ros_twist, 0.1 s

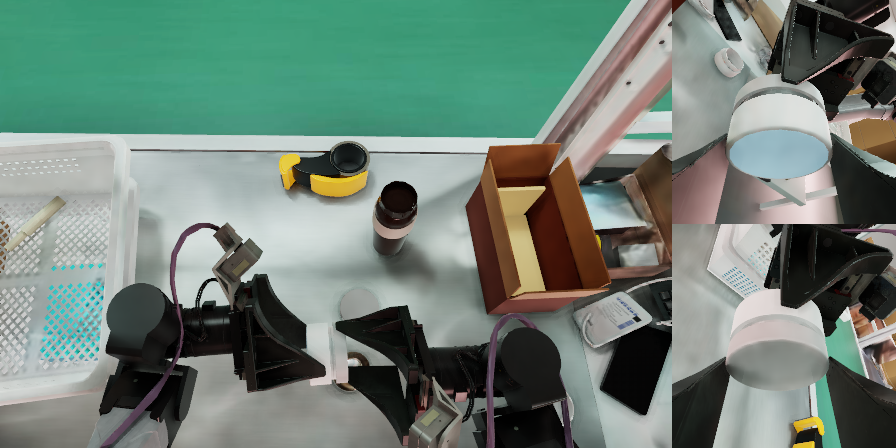R 232 -20 245, 2 100 0, 60 -1 80, 72. L 238 20 245, 2 -100 -1, -58 -2 82, 72. Camera 149 0 786, 43 -3 -90, -6 -100 0

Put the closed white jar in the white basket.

right_twist: {linear: {x: -0.007, y: 0.000, z: -0.002}, angular: {x: -0.01, y: 0.98, z: -0.01}}
right_gripper: {position: 0.031}
left_twist: {linear: {x: -0.009, y: 0.001, z: 0.008}, angular: {x: 0.01, y: -1.05, z: -0.04}}
left_gripper: {position: 0.030}
